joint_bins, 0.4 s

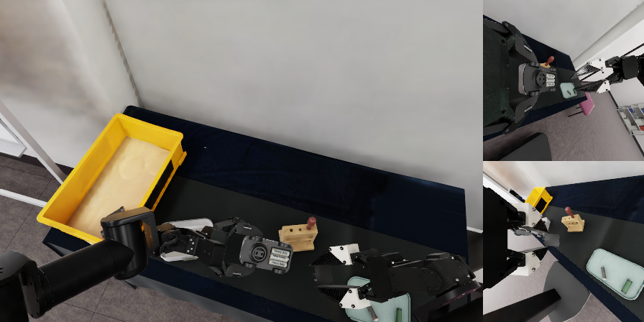R joints -26 -46 46 -93 -168 6 -64, 437 -90 205, 3 56 -83, -86 -42 -31, 47. L joints -28 38 -65 -65 4 -24 -26, 452 61 193, 29 -79 -53, -90 -5 -43, 76. Camera 179 20 1058, 51 17 -84, 31 -95 0

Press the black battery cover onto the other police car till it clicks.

147 135 101 124 126 132 123 1 128 128 128 128 128 128 128 110
